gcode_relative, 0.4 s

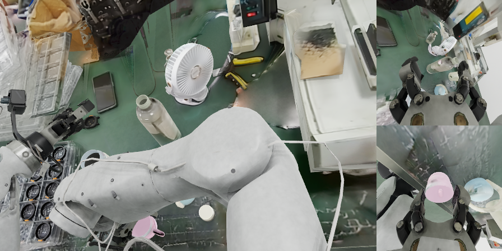R 225 116 58, 0 0 -100, 92 -38 0, 70. L 441 229 252, 87 -36 -34, -6 -76 65, 89. Camera 147 -205 759, 43 29 -85, 14 -96 -26

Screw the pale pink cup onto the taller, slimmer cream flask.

T1 G91 G1 X0.6 Y-0.3 Z7.5 A-0.1 B-0.2 C0.0 S27.2
T2 G91 G1 X-23.2 Y-19.1 Z9.6 A-14.4 B5.2 C-5.8 S88.2
